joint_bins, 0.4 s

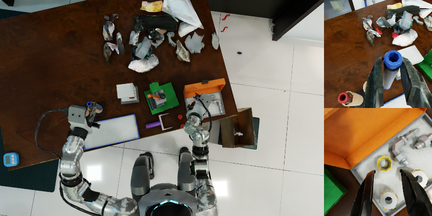R joints -42 -5 -11 9 50 57 -64, 383 -165 64, 58 -29 -76, -51 -86 -6, 31. L joints -45 72 12 0 -70 69 -8, 379 248 305, 88 -23 -41, -25 -97 0, 18. Camera 261 5 1189, 10 -1 -99, -5 -100 0

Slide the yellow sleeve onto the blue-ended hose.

124 134 127 139 123 120 123 103 128 128 128 128 128 128 128 0
